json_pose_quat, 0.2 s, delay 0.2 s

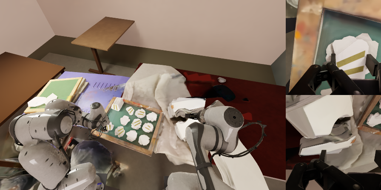R 348 -364 401, 49 2 -87, 2 100 3, 89. L 434 284 18, -1 -1 -100, 100 -8 -1, 60. Camera -48 -64 1094, 62 3 -78, 3 -100 -1
{"right": {"position": [0.348, -0.364, 0.401], "rotation": [0.256, 0.012, 0.967, 0.012], "gripper": 0.089}, "left": {"position": [0.434, 0.284, 0.018], "rotation": [0.002, 0.735, 0.679, -0.006], "gripper": 0.060}}

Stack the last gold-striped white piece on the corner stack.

{"left": {"position": [0.437, 0.287, 0.019], "rotation": [-0.001, 0.731, 0.682, -0.002], "gripper": 0.078}}
